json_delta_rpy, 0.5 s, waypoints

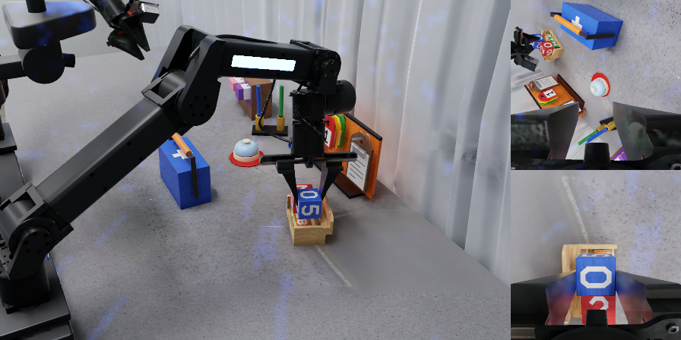R 476 -219 81, -10 -23 -97, -91 43 -1, 40. L 342 259 236, 31 -65 -70, -20 67 -71, 35. Camera 23 -833 611, 41 74 -53, 87 -49 0

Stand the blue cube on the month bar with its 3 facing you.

{"right": {"position": {"x": -2.7, "y": 0.3, "z": -1.9}, "rotation": {"roll": 0.2, "pitch": 0.7, "yaw": 0.0}, "grip": 0.35}, "left": {"position": {"x": 0.0, "y": 0.0, "z": -0.1}, "grip": 0.43}}
